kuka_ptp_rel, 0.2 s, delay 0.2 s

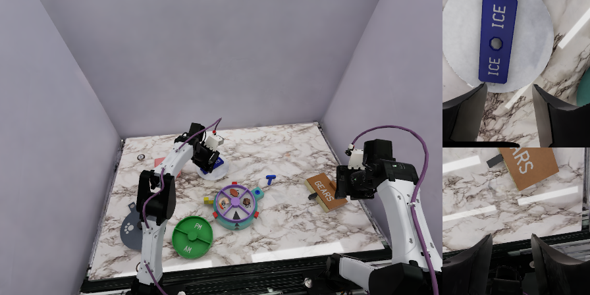R joints -20 66 70 -68 -4 -9, 219 -371 208, 42 -8 -91, -17 -98 1, 48. L joints -19 132 114 -46 18 25, 487 101 71, 30 -41 -86, -76 -65 5, 56. Camera -100 73 882, 65 -4 -76, -9 -100 -2

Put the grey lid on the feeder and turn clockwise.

R: GRIP(48.5)
L: PTP_REL {A1 0.92, A2 -5.55, A3 -5.57, A4 -2.65, A5 -6.47, A6 -12.46}
L: GRIP(56.3)
